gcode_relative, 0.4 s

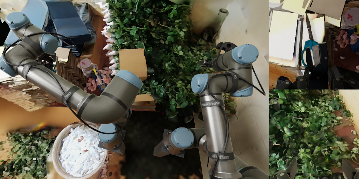R 360 -349 437, 48 -7 -87, -19 -98 -2, 87. L 320 588 435, 7 15 -99, 32 -94 -12, 39. Camera -169 49 1098, 48 3 -88, 7 -100 0

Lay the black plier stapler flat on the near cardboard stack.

T1 G91 G1 X0.0 Y0.0 Z0.0 A0.0 B0.0 C0.0 S87.5
T2 G91 G1 X46.8 Y99.4 Z-19.5 A-5.4 B1.6 C-1.8 S18.0
